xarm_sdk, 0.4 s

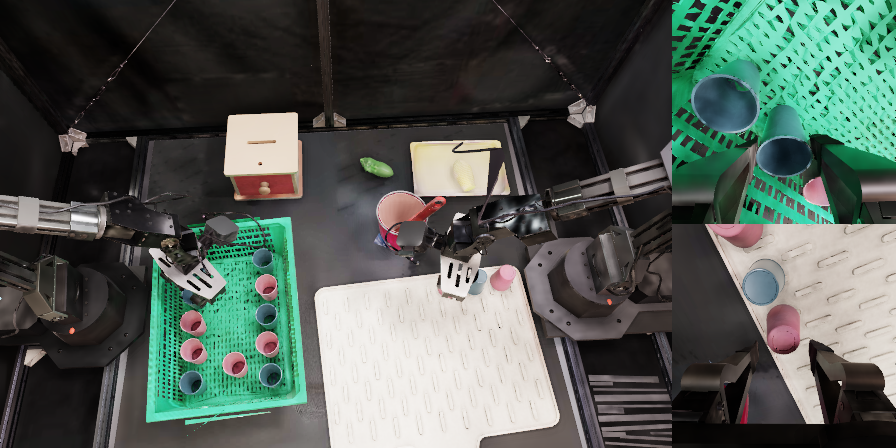R 20 -211 69, 1 6 -100, -95 30 1, 45. L 19 273 49, -13 10 -99, -65 -76 1, 38. Camera -305 1 968, 45 0 -90, -5 -100 -2
right.set_servo_cartesian([20.2, -210.5, 68.7, 179.6, 3.6, -107.6])
right.set_gripper_position(729)
left.set_servo_cartesian([18.9, 273.0, 49.3, 179.6, 9.6, -40.8])
left.set_gripper_position(607)

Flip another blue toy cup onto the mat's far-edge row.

right.set_servo_cartesian([16.7, -197.6, 124.3, 176.8, 28.2, -99.5])
right.set_gripper_position(848)
left.set_servo_cartesian([17.4, 270.9, 109.3, 166.6, -6.5, -40.9])
left.set_gripper_position(493)
